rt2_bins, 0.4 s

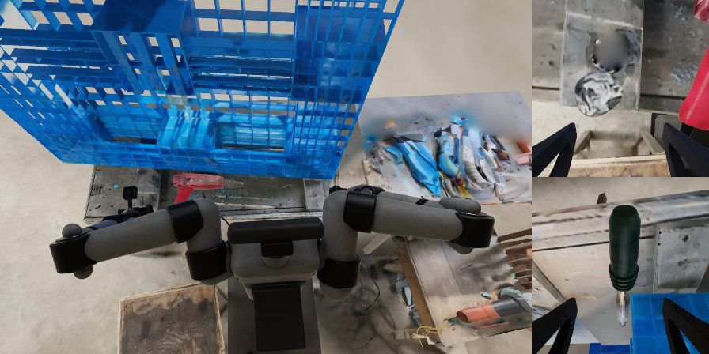R 267 -277 114, 35 -6 -93, 17 99 0, 69. L 266 465 92, 48 1 -88, 6 -100 2, 68. Camera -181 26 1202, 46 -2 -89, -6 -100 -1

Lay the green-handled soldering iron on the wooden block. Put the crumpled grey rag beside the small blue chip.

0 128 128 128 128 128 128 56 128 128 128 128 128 129 59
